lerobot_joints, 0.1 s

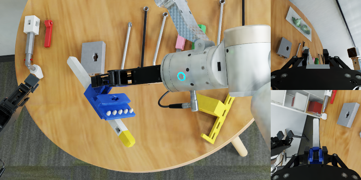R joints 53 18 -59 -49 82 53 35, 502 44 129, 4 92 -39, 30 -38 -87, 24. L joints 10 33 17 -110 -85 2 11, 479 161 172, 89 -38 -26, 1 -55 84, 25. Camera 309 -208 715, 28 31 -91, 10 -95 -29
{"right_j1.pos": 53.5, "right_j2.pos": 18.3, "right_j3.pos": -59.4, "right_j4.pos": -48.6, "right_j5.pos": 82.2, "right_j6.pos": 52.6, "right_j7.pos": 35.1, "right_grip.pos": 34, "left_j1.pos": 10.3, "left_j2.pos": 33.4, "left_j3.pos": 16.8, "left_j4.pos": -110.0, "left_j5.pos": -85.1, "left_j6.pos": 2.5, "left_j7.pos": 10.9, "left_grip.pos": 36}

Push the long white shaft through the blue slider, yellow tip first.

{"right_j1.pos": 59.6, "right_j2.pos": 16.7, "right_j3.pos": -67.0, "right_j4.pos": -44.8, "right_j5.pos": 75.5, "right_j6.pos": 50.7, "right_j7.pos": 42.0, "right_grip.pos": 0, "left_j1.pos": 7.3, "left_j2.pos": 37.1, "left_j3.pos": 18.4, "left_j4.pos": -110.8, "left_j5.pos": -81.3, "left_j6.pos": 6.3, "left_j7.pos": 14.4, "left_grip.pos": 36}
